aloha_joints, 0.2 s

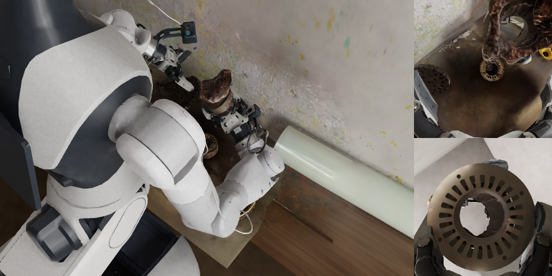R joints -77 -77 72 -54 51 8 86, 402 -38 260, 18 86 48, -54 50 -68, 97. L joints 94 -84 -68 -131 73 -15 -77, 379 40 308, 56 -51 -66, -67 -74 0, 126. Camera -308 -610 1114, 50 43 -75, 66 -75 0
[1.642, -1.472, -1.195, -2.279, 1.269, -0.264, -1.336, 1.00, -1.346, -1.336, 1.250, -0.948, 0.886, 0.148, 1.503, 0.77]

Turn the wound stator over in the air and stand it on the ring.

[1.599, -1.491, -1.162, -2.284, 1.253, -0.266, -1.394, 1.00, -1.389, -1.374, 1.270, -0.940, 0.964, 0.231, 1.510, 0.45]
